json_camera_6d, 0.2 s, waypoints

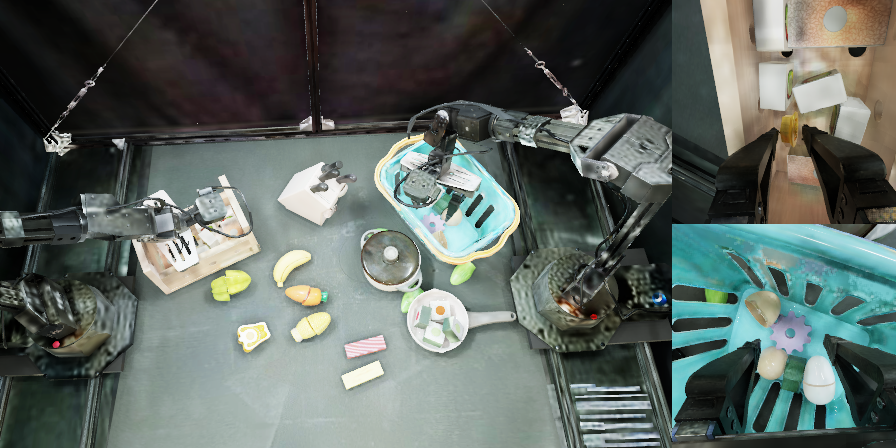R 195 -27 1011, -4 75 67, -82 -40 40, 58. L -304 29 1015, 3 12 99, 47 87 -12, 19. Camera 973, 0 -42 -91
{"right": {"position": [0.195, -0.027, 1.011], "rotation": [-0.567, 0.533, -0.628, -0.823, -0.399, 0.404], "gripper": 0.058}, "left": {"position": [-0.304, 0.029, 1.015], "rotation": [0.880, -0.473, 0.028, 0.473, 0.873, -0.121], "gripper": 0.019}}

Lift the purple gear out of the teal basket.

{"right": {"position": [0.198, -0.018, 1.019], "rotation": [-0.570, 0.530, -0.627, -0.821, -0.395, 0.412], "gripper": 0.057}, "left": {"position": [-0.298, 0.010, 0.980], "rotation": [0.874, -0.486, 0.010, 0.484, 0.867, -0.119], "gripper": 0.018}}
